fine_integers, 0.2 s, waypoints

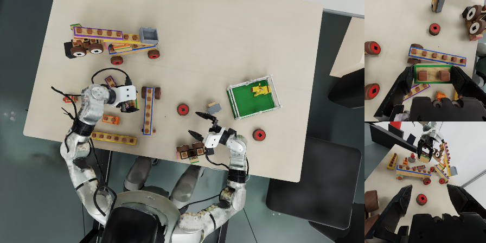R 328 -83 154, 21 96 -20, 88 -10 45, 71. L 356 147 134, 18 -58 -80, -93 -35 5, 63. Camera 268 -50 935, 7 1 -100, 25 -97 0
32839,-8272,15361,-12759,-16632,-15467,7097,35571,14674,13359,21895,-14882,6959,6324

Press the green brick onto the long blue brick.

32853,-8244,15369,-12768,-16630,-15473,7192,36349,11626,13911,21551,-16645,6620,2191
